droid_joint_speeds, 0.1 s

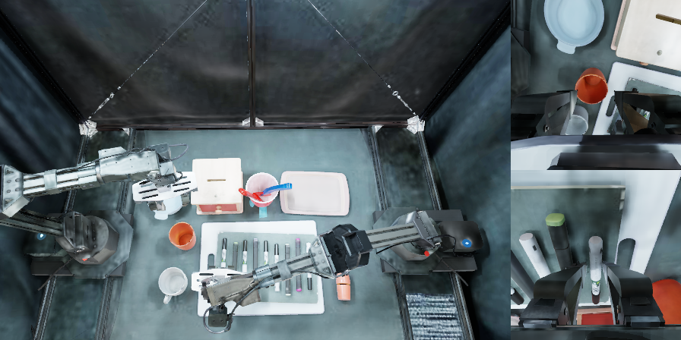R joints 16 57 -50 -20 87 -69, -83 90 30, 35 1 -94, 4 100 2, 13. L joints 15 -15 22 1 83 -90, 59 209 211, 1 1 -100, 24 -97 -1, 43. Camera -239 -4 1061, 42 -1 -91, -1 -100 0

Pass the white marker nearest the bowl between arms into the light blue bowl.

[-0.01, -0.20, 0.06, 0.00, -0.05, 0.01, 1.00, -0.09, 0.12, -0.04, 0.00, -0.08, -0.09, 0.32]
